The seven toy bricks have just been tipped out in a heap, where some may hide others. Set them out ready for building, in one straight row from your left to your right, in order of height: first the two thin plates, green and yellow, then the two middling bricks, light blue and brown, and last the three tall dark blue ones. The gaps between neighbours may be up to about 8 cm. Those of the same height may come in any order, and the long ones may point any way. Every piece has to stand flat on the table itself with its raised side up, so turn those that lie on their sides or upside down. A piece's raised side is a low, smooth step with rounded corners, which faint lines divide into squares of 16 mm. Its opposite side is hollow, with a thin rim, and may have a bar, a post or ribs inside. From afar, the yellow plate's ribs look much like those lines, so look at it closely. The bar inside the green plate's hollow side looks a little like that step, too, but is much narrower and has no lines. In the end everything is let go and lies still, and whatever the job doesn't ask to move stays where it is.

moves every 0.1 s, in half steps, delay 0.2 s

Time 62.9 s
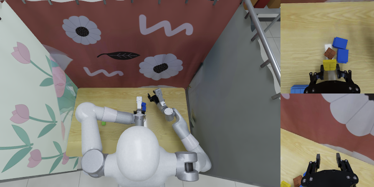C566 R518781374458542581588498547041e589765254 L494807345498585553600500504030e424718313

R504504499e423538465
R507506497e415536465
R509508497e410532467
R509508497e406528468
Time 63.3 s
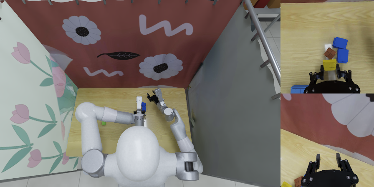C566 R517780374457541581588498548041e578771249 L494807345498585553600500504030e424718313

R509510497
R507510497
R511510498
R506506499
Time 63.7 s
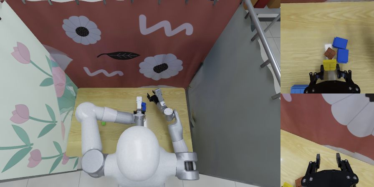C566 R517780374458541581588499547041e569774246 L494807345498585553600500504030e424718313

R504504499
R504502501
hold
hold
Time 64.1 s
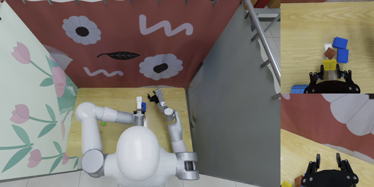C566 R518781374458541581588499547041e567774246 L494807345498585553600500504030e424718313

hold
hold
hold
R510506489502502500500 L487502496495508503490
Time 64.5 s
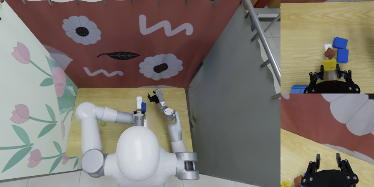C566 R518781374458542581588499547041e567774245 L494807345498585553600500504030e424717313

R519510481506504501500 L471504491489514506490
R541522460512506500500 L440506482480526511490
R560532445514510498500 L417506474471538515490
R570542433514512498500 L399506473468544519490
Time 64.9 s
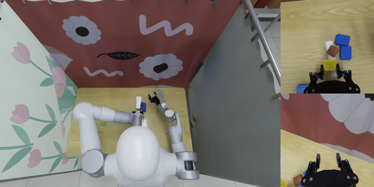C566 R522781370459536584590497544041e567773237 L488809342500589546600505492030e417714311

R566542432514510500500 L395506474468546519490e421468460
R551536448508508499500 L393506472466544521490e432480460
R535528463504506499500 L395508470464544520490
R517512483 L397506475466546521490
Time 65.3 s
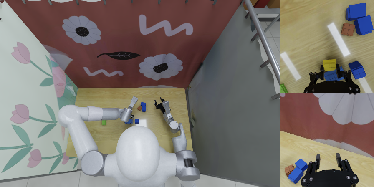C566 R534788359466527590593493537041e570770221 L468810335498598522589512456030e404706306

R507508493 L391508474466544521490
R502502498 L393510472466544521490e480492485
L395510470466544521490
L417522474473534516490
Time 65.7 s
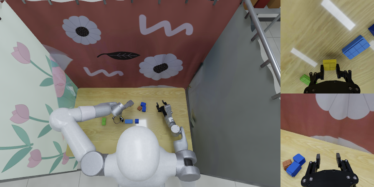C566 R536789357467526591593492536041e570768217 L447812329487599499566508425030e398703301

L437536475478522512490
L465542482487512508490e529490521
L483542491495504503490e531492523
L492526501
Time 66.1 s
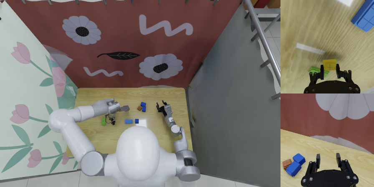C566 R536789357467526591593492536041e570768217 L434818324478597487551500414030e398703301

L494514497
L501508496
L500504498
hold
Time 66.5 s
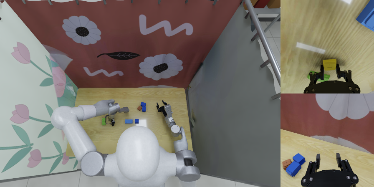C566 R536789357467526591593492536041e570768217 L433821324477596487550501414030e401702304

hold
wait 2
L498502498498500500516
L498502498498500500516
L500500500500500500512
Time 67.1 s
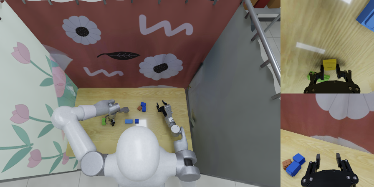C566 R536789357467526591593492536041e570768217 L433821324477596487550500414032e401703304

hold
hold
hold
hold
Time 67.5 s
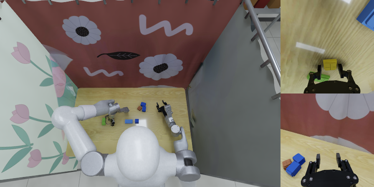C566 R536789357467526591593492536041e570768217 L433821324477596487550500414044e401702303

L504488503
L506476503
L529460511511492494500
L550452518520484489500
L579460523530474481500e488480490
L601472529537468476500e498486498
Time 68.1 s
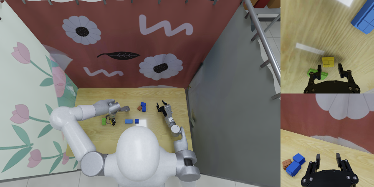C566 R536789357467526591593492536041e570768217 L437816325480597490554502416044e399701302

L605476530540466476500
L611478527541464474500
L610480520539464472500
L612482519539466472500e522558514
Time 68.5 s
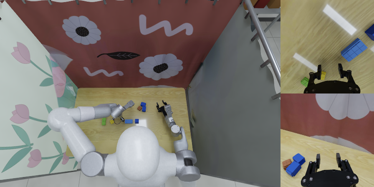C566 R536789357467526591593492536041e570768217 L460809333498598519577513437044e399702302

L612484519537464472500e539572523
L615486515537464472500
L615484517537466474500
L615486513537468474500
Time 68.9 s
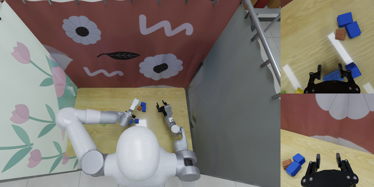C566 R536789357467526591593492536041e570768217 L482804340507587549593512465044e407713306

L595498516530472479500
L575510511521478483500
L540520515512488492500
L518528511505496497500e535504508
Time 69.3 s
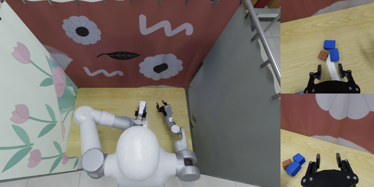C566 R536789357467526591593492536041e570768217 L501803344508572569599502487044e422724311

L502524512e523488510
L500514510
L499506508
L499502504
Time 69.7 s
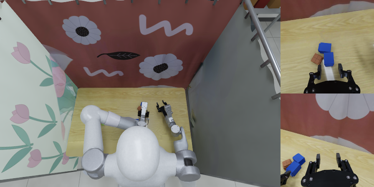C566 R536789357467526591593492536041e570768217 L504807345508571570599500489044e428727312

hold
hold
L501514506
L502528512
L499540516
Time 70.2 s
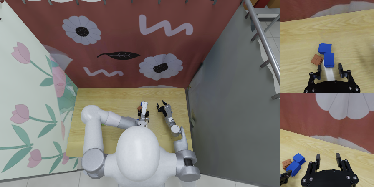C566 R536789357467526591593492536041e570768217 L504808347508570571599500489044e429728311

L499544518
L500530510e512502502
L499516504e512494504
L501502504500502500474
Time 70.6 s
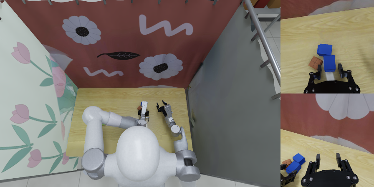C566 R536789357467526591593492536041e570768217 L504816349507571570599500490044e431730311

L499500504500500500474
L500500502500500500482
L498500502500500500488
L498500502500500500488
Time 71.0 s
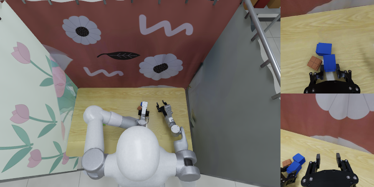C566 R536789357467526591593492536041e570768217 L504816349508571570599500489031e432729311

L498500502502500500488
L498492500
L498484498
L500458498
L500438498
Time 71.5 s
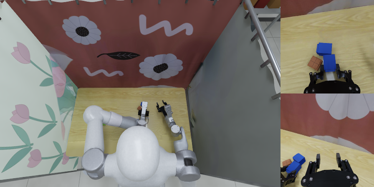C566 R536789357467526591593492536041e570768217 L504815349508570571599500489031e431728312

L502436502
L501448504e500452514
L502472502e504466511
L503486505
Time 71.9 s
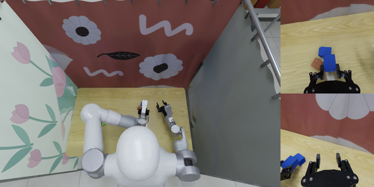C566 R536789357467526591593492536041e570768217 L503805349507571570599500489031e430723313

hold
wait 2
R486502498504496499500 L492494501495494493490
R471502493511492498500 L482488501492488488490
R440506484519482495500 L462476508484476477490
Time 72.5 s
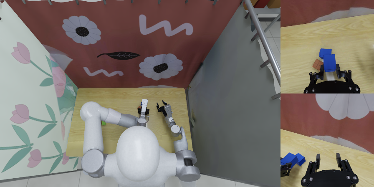C566 R536789357467525591593491536041e571768217 L503803349508571570599498490031e427719313

R419510476523476494500 L450468508477468466490e420476481
R403514472528472492500 L437460514476462462490e402480467
R395512472532472491500 L435456515476460460490
R393512472532472491500 L433460513474458459490
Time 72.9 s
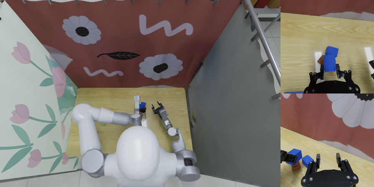C566 R521790353454511588586480547041e571768218 L494797350511579560597478512031e414717309

R393510472532470493500 L433462511472458459490
R396508477532470493500 L437462512474460461490e416536423
R400506479532472493500 L439462512478462462490e430578407
R414500492523480494500 L453480504481472470490
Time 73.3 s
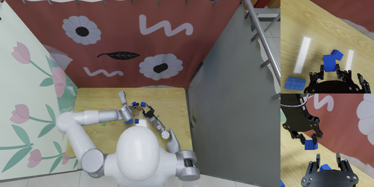C566 R500792347436495577573462557041e570771224 L482789352519585549579457544031e397719298

R429498502517486497500 L465492500485480481490
R449492512510492500500 L486496500493490491490
R464494520 L494502499
R477492518 Le506528489
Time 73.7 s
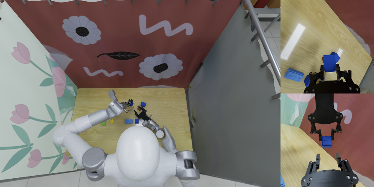C566 R486793346428487568565452559041e566773232 L475786353525587543564452559031e390730286

R484494511 Le508532489
R491496505 L503504496
R494498501e507500507
R494500501e507500507
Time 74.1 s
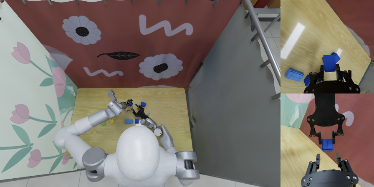C566 R484792348428487568565452559041e564774235 L475786353525587543564452559031e390733284

hold
hold
hold
hold
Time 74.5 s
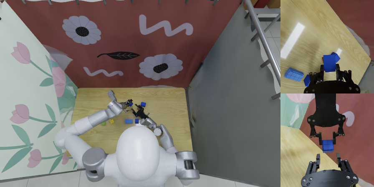C566 R483792348428487568565452559041e565774236 L474786353525587543564452559031e390733284

hold
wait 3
R493498507
R486498514502498500500
R473492526
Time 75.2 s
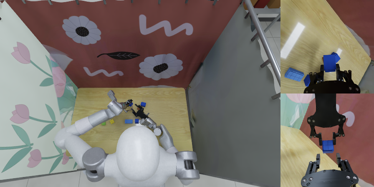C566 R483792349428487568565452559041e564774236 L475786353525587543564452559031e390734284

R464490535
R462488532
R467490529e493502541
R479492519e507500534
